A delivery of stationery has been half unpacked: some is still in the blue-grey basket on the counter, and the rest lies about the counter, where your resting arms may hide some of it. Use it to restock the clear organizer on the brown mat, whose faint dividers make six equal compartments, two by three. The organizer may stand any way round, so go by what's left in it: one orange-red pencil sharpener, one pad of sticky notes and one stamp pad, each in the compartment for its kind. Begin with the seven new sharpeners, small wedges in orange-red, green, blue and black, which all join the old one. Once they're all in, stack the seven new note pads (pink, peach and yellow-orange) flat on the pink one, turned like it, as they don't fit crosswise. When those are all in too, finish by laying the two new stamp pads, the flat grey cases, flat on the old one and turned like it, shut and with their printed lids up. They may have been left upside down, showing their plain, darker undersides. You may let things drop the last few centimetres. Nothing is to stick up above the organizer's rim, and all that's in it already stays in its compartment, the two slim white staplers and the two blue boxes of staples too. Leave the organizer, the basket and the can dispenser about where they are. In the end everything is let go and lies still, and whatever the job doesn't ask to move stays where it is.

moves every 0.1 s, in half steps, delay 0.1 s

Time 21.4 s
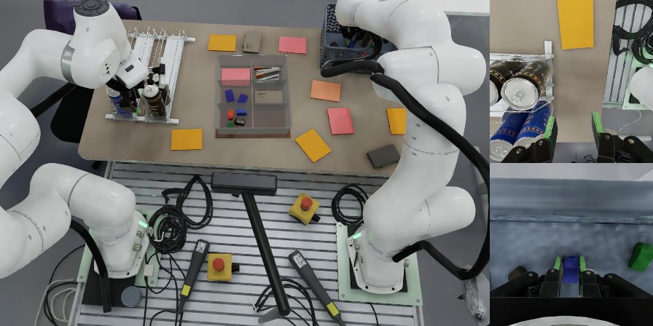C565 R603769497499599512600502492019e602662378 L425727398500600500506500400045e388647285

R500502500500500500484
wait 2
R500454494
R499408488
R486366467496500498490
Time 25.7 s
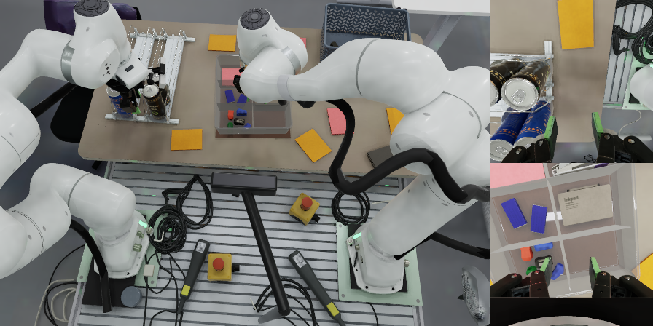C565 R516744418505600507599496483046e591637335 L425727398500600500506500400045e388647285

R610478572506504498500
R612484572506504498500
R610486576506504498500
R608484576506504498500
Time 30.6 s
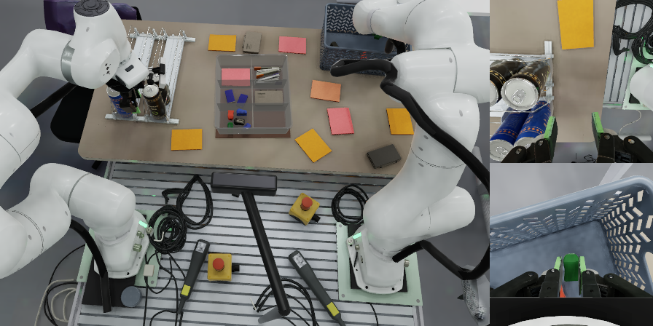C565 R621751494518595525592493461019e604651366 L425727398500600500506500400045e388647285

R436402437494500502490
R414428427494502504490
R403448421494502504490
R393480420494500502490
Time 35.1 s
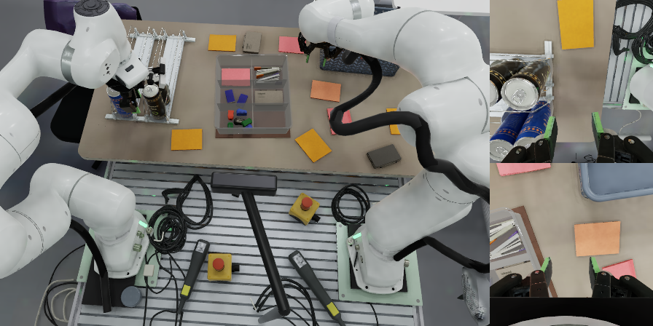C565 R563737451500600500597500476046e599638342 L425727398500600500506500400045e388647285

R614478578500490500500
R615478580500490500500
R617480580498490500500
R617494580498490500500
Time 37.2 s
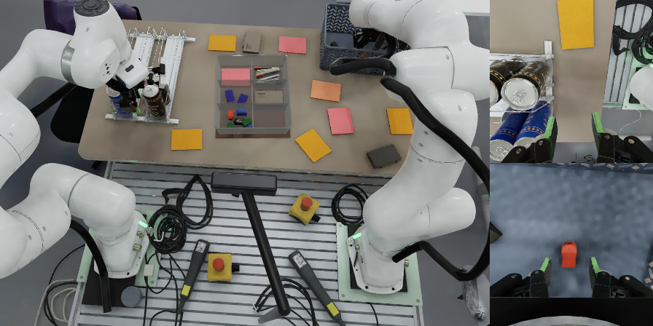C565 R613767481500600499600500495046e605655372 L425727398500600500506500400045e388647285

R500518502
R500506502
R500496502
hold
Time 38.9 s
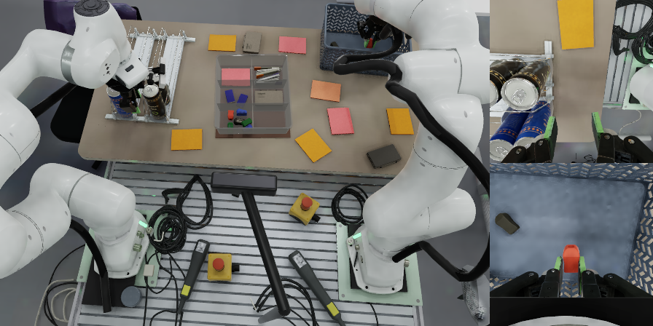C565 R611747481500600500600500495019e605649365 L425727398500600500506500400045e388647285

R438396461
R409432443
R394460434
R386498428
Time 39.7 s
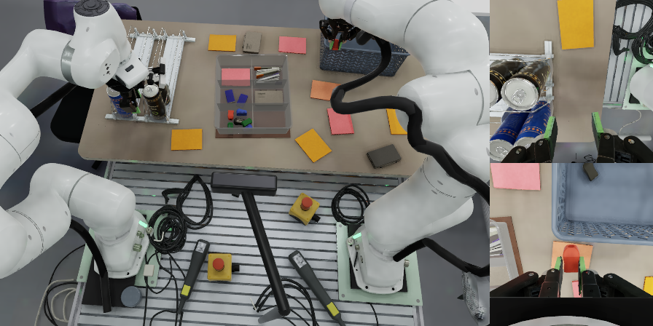C565 R572732457500600499600500495019e600639345 L425727398500600500506500400045e388647285

R386514430
R388514430
R388514432
R388514432
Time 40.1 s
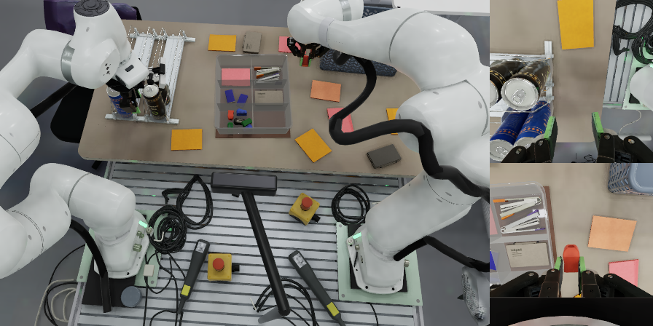C565 R545735441500600499600500496019e596637339 L425727398500600500506500400045e388647285

R386514432
R386516432
R386518434
R388532438
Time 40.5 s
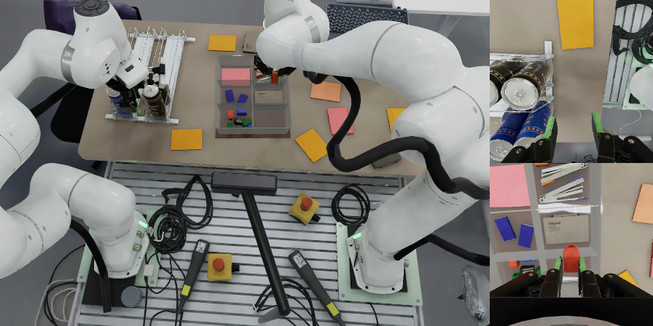C565 R520738425500600499600500496019e592638338 L425727398500600500506500400045e388647285

R390540438
R411566451
R432584464
R467582488
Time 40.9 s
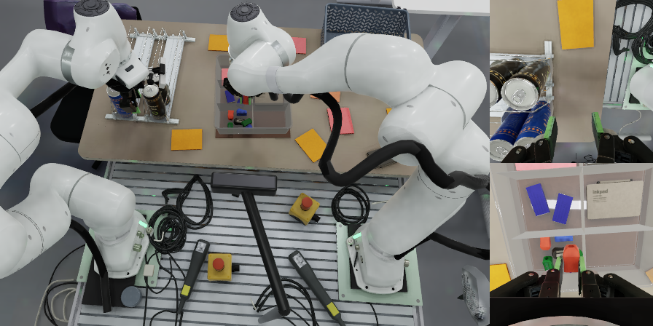C565 R503748415500600499600500495019e586640341 L425727398500600500506500400045e388647285

R488566497
R502528504
R502508502
hold
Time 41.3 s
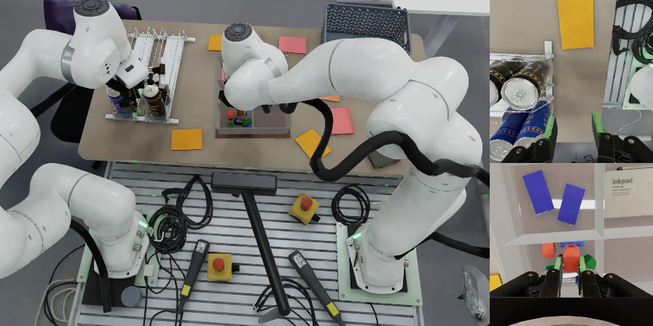C565 R500758414500600499600500495019e582643345 L425727398500600500506500400045e388647285

hold
hold
hold
R500500500500500500528
R500500500500500500528
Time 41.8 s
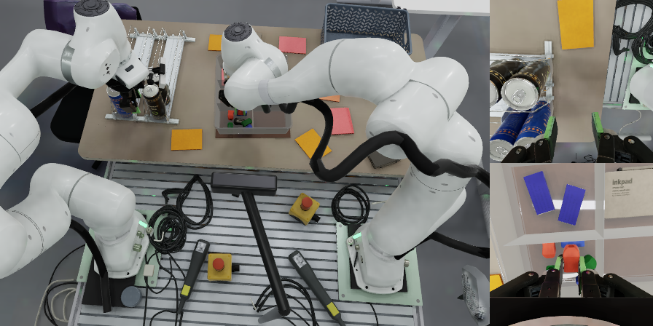C565 R500758414500600500600500495019e583642344 L425727398500600500506500400045e388647285

R511454509504492504528
R519408517508482508519
R560392541513478509509
R591420557511476509500
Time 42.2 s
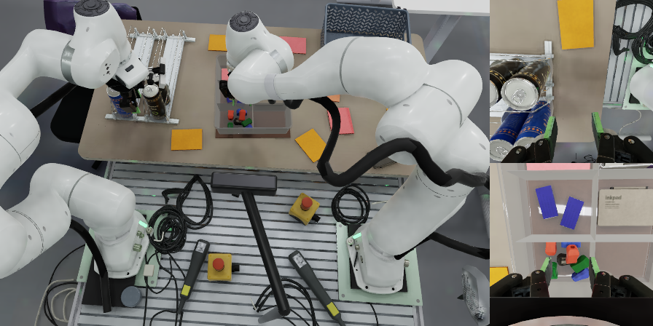C565 R503746417497600504600503504046e587640340 L425727398500600500506500400045e388647285

R611464582509478510500
R609476584509482510500
R607482582508482508500
R609484582510482507500
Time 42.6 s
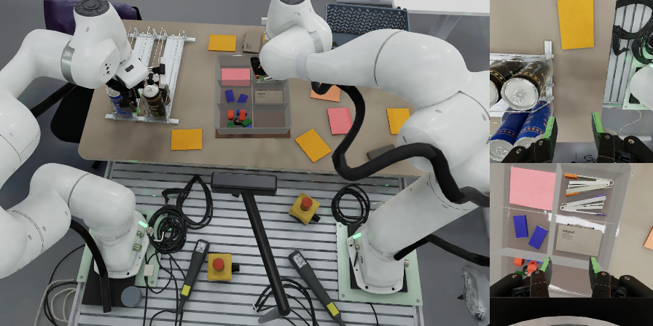C565 R525737433491599511598507519046e596636334 L425727398500600500506500400045e388647285

R611486584510484507500
R611488584510484507500
R609486582510484507500
R609484586510482505500
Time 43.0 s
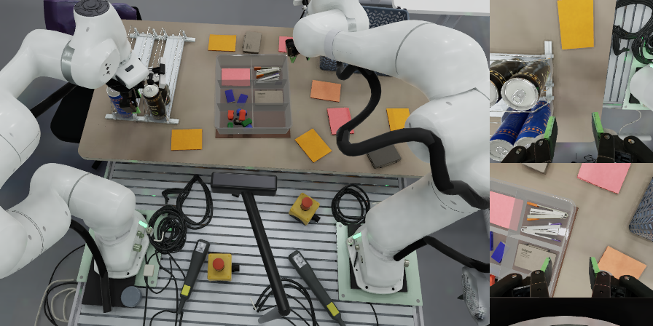C565 R549733451485597517595510531046e600636335 L425727398500600500506500400045e388647285

R607486588510482505500
R607488588510484505500
R607498590510482505500
R605506592512482505500
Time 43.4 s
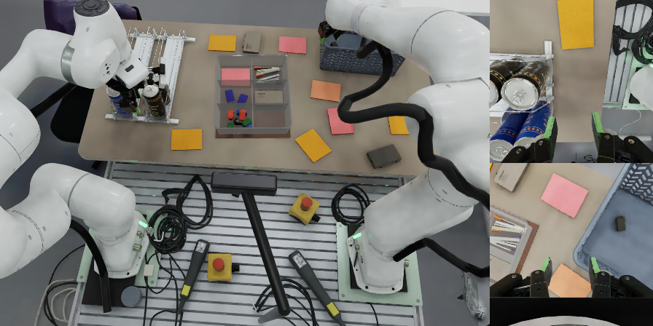C565 R576731471479595523589509544046e603638343 L425727398500600500506500400045e388647285

R585546591512480507500
R569578588514480505500
R530610568514482505500
R505618552514486503500
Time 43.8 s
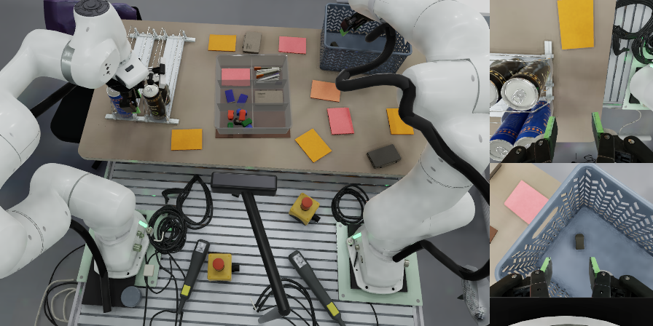C565 R591746487473592528582507557046e604644357 L425727398500600500506500400045e388647285

R486594529510490503500
R487572521508494504500
R493530510
R498506506
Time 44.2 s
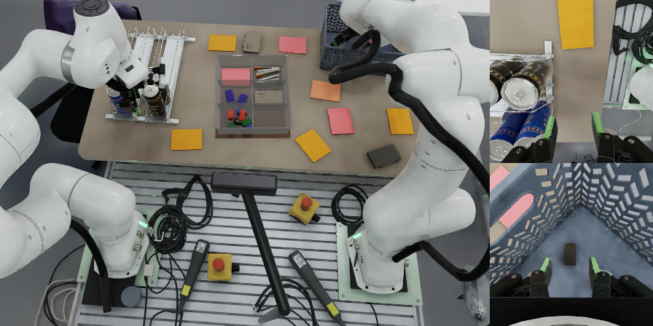C565 R589762491469590531579506561046e603650366 L425727398500600500506500400045e388647285

R500494502
hold
hold
hold
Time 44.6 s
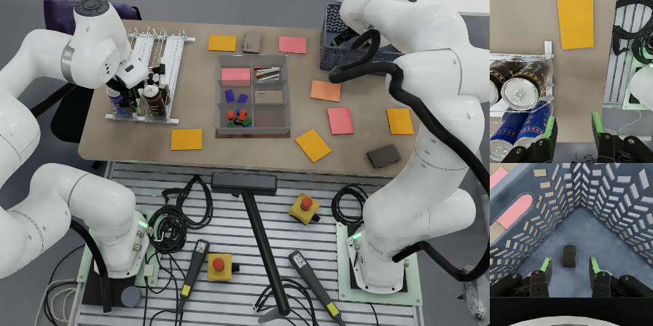C565 R589761492469590531579506561046e603651367 L425727398500600500506500400045e388647285

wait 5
R492520508
R487540515
R485546517
R489532515
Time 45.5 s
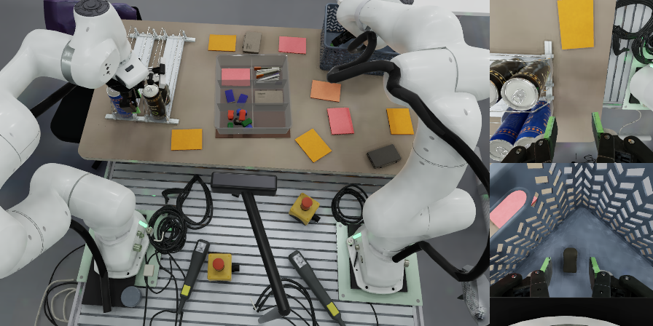C565 R587768493469590531579506561046e603653369 L425727398500600500506500400045e388647285

R494508506
hold
hold
hold
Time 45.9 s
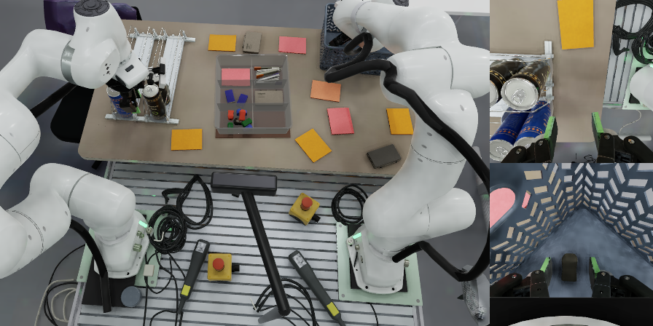C565 R586769494469590531579506561046e602655372 L425727398500600500506500400045e388647285

R500500500500500498460
R500500500500500498460
R500500500500500500460
R502500500500500500469
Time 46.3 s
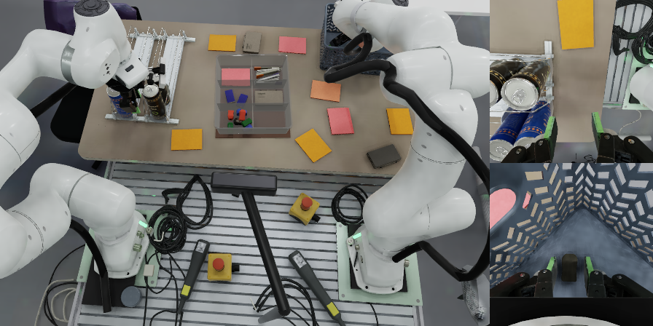C565 R586769494469590531579505561024e602655372 L425727398500600500506500400045e388647285

R502500500500500500479
R498500500500500500484
R498500500498500500484
R500500500498500500484
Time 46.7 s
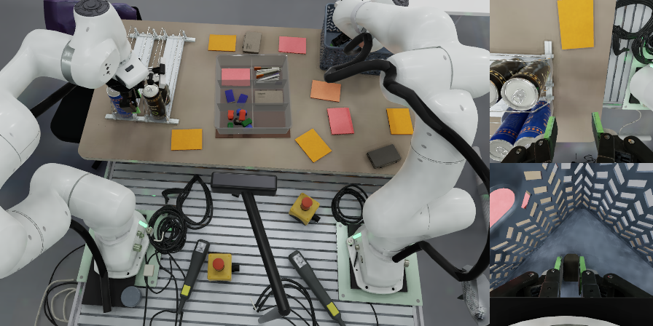C565 R586769494469590531579505561019e602655372 L425727398500600500506500400045e388647285

hold
hold
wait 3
R508454492
R515408483498500496490
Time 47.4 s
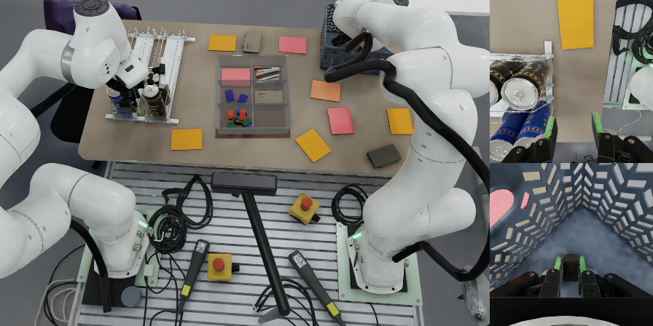C565 R586768495469590531579506561019e602654370 L425727398500600500506500400045e388647285

R516362465494500494490
R509360453492500494490
R479382439492500492490
R452398425491500490490
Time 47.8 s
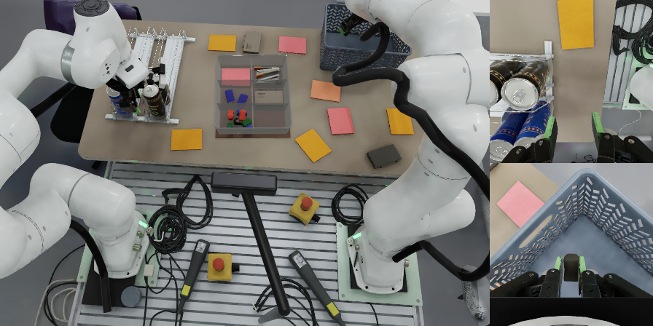C565 R588742488472592528579505561019e603645358 L425727398500600500506500400045e388647285

R413440409491500490490
R398470403491502490490
R393506406491502490490
R389512412494500492490
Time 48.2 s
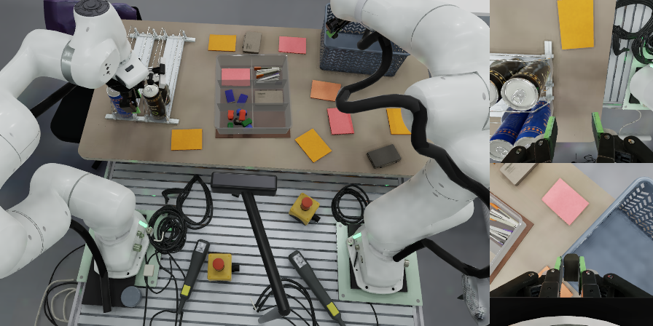C565 R567730468479596521579504561019e602637342 L425727398500600500506500400045e388647285

R389516412494500492490
R391516412494502492490
R387514412494502492490
R389512412494500492490
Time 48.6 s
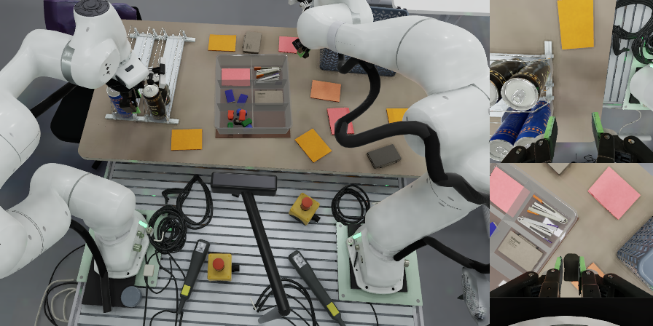C565 R546733452484597516579503561019e599636336 L425727398500600500506500400045e388647285

R389512414494500492490
R387512412494500492490
R389516412494500492490
R387516416494500492490
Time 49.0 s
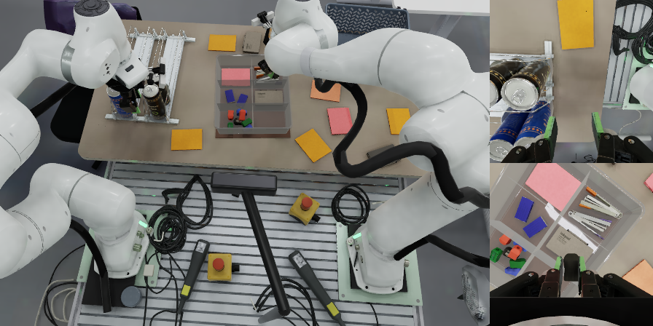C565 R519737431489599511579502561019e594636334 L425727398500600500506500400045e388647285

R387526418492502492490
R389534420491502490490
R410564435489500489490
R427584448489500489490
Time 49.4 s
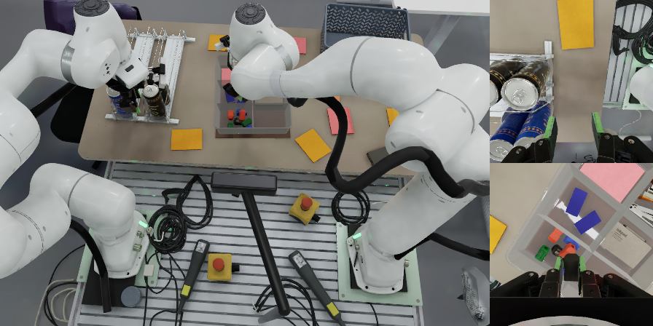C565 R499743415495600505580501560019e587639338 L425727398500600500506500400045e388647285

R463584476492500492490
R484566493496500496490
R502528502
R502506500
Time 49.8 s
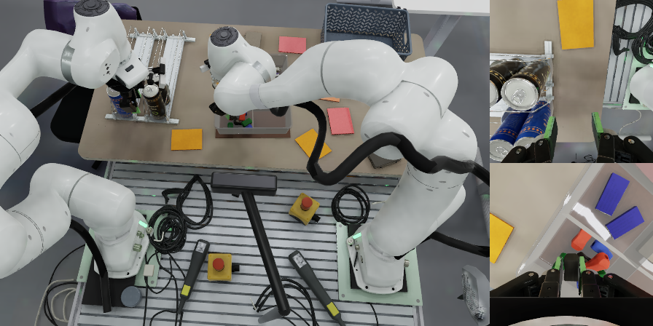C565 R492759411500600500580500560019e579644346 L425727398500600500506500400045e388647285

R500496498
hold
hold
hold
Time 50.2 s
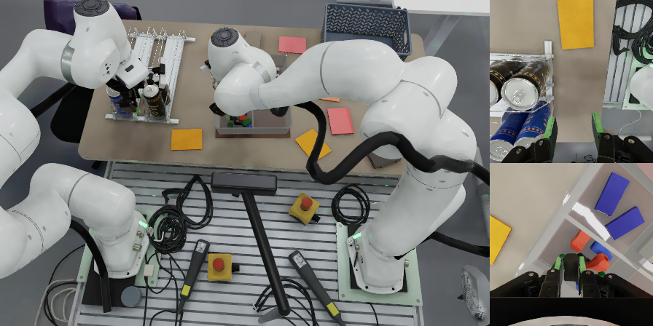C565 R492758410500600500580500560019e579644346 L425727398500600500506500400045e388647285

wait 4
R498500500500500500540
R498500500500500500540
R528468494500500500540
R557436489500502500540
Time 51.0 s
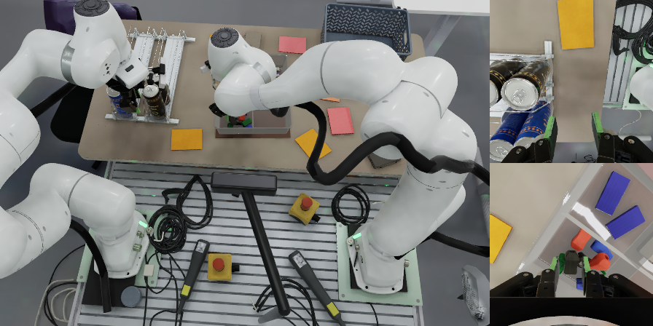C565 R492758410500600500580500560033e581643344 L425727398500600500506500400045e388647285

R605432474500502500540
R624454465498502500540
R636482464498502500532
R633480471500502502523
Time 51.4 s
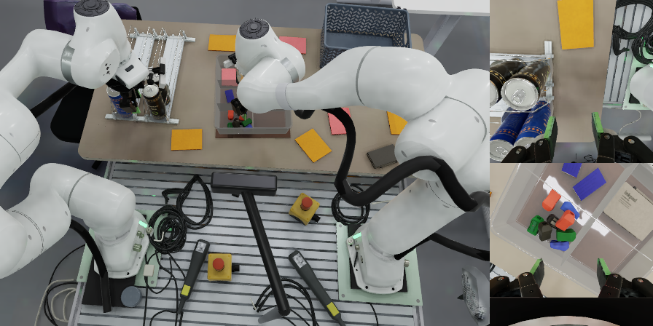C565 R517746405501600500581500559074e595636328 L425727398500600500506500400045e388647285

R632486467500502500514
R634496464
R626530467500502500500
R617556471
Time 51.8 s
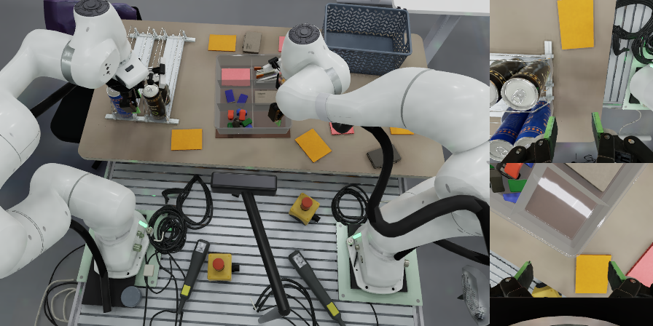C565 R544745398501600500582499557088e606633313 L425727398500600500506500400045e388647285

R577596480
R546612491500502502500
R514598499
R504576504
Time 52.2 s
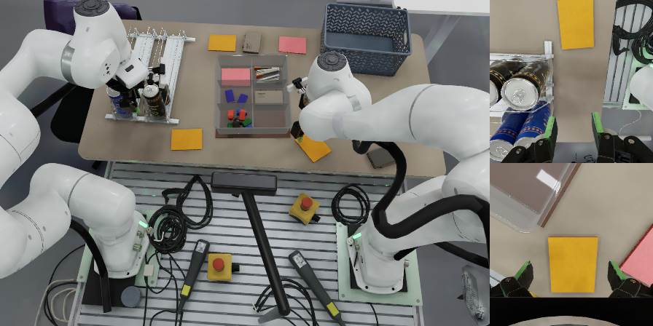C565 R556766395500600499583500556088e608633311 L425727398500600500506500400045e388647285

R498530504
R498508502
R500496502
hold
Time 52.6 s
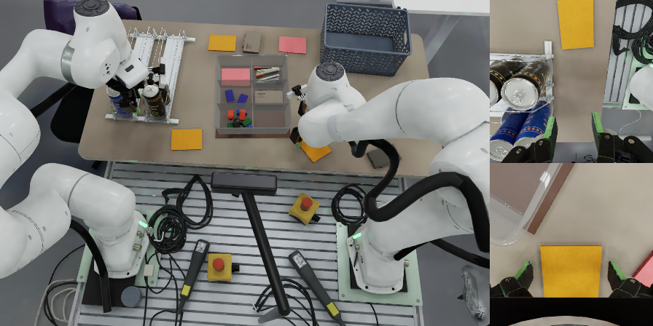C565 R556770395500600500583500556088e605633317 L425727398500600500506500400045e388647285

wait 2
R500508500
R500516500
R500518500
R500514502
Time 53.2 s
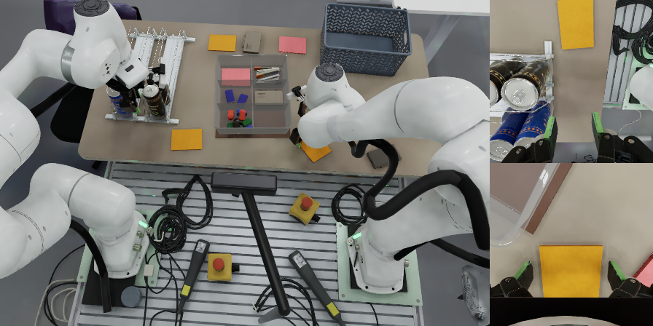C565 R556772395500600499583500556088e604633318 L425727398500600500506500400045e388647285

R500508502
R498508502
R498506500
hold
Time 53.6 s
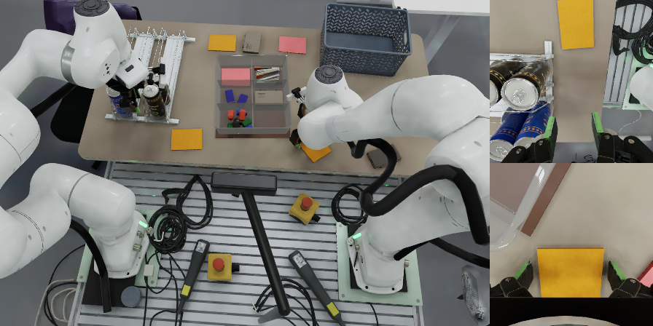C565 R556773395500600499583500556088e603633319 L425727398500600500506500400045e388647285

hold
hold
R500500500502500500477
R500500500502500500477
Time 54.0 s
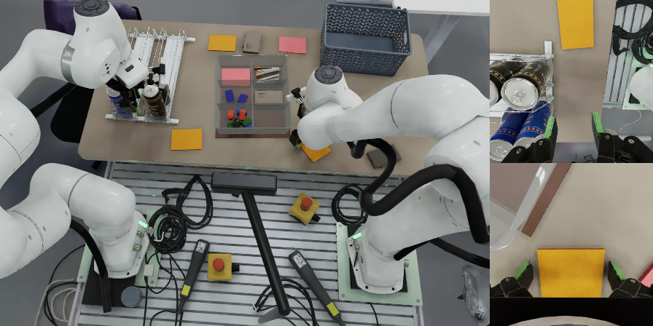C565 R556773395500600500583500556086e603633319 L425727398500600500506500400045e388647285

R502500500500500500479
R504498496498500500489
R502500498498500500490
R500498498500500500490
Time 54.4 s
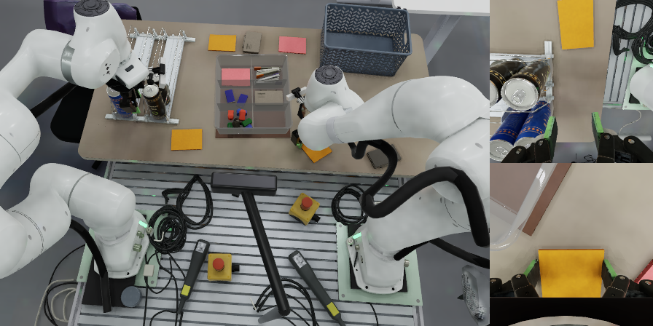C565 R556773395500600500583500556075e604633317 L425727398500600500506500400045e388647285

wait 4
R500458500
R500414500
R498370500
R496364498496498500490
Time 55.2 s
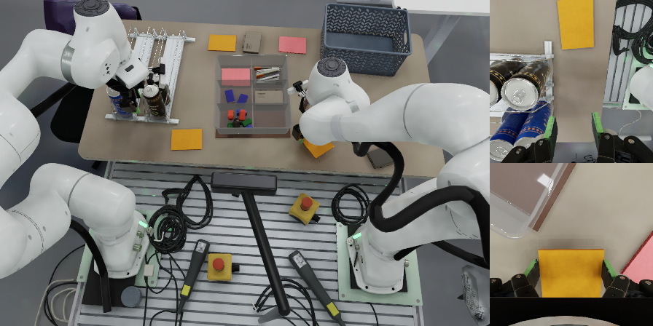C565 R556757395500600501583499556075e608633310 L425727398500600500506500400045e388647285

R466394528496484506490
R437418556499472510490
R408472581499466514490
R401500590499462516490
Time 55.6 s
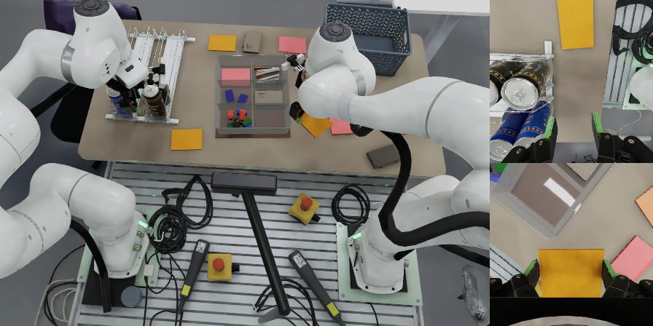C565 R548740403496600501574502567075e610634308 L425727398500600500506500400045e388647285

R395514594501460518490
R397510594503460518490
R395506590505458516490
R397508592505460516490
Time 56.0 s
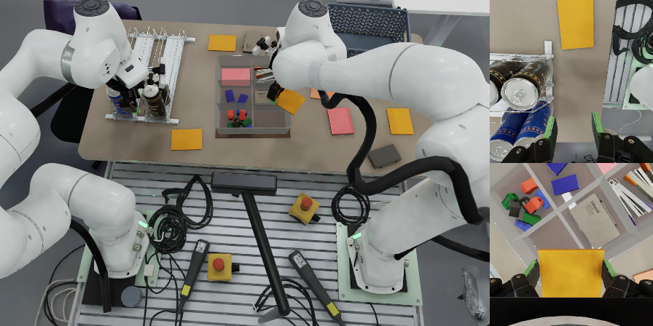C565 R524742424483598500547508588075e597636331 L425727398500600500506500400045e388647285

R397510594507460518490
R395508594507460518490
R395508594509460518490
R395508594511460517490
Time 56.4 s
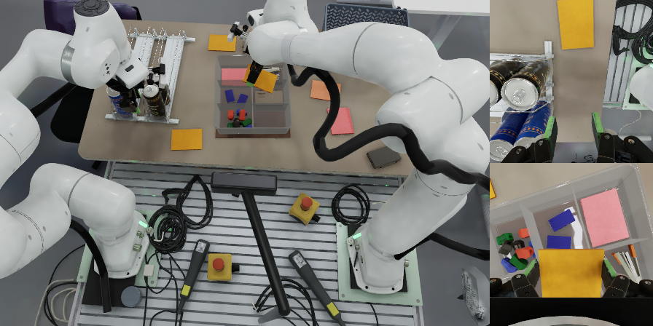C565 R503744442471596500518506598075e586644348 L425727398500600500506500400045e388647285

R410528583509466516490
R424546570507472514490
R454558541504484508490
R479554519502494504490
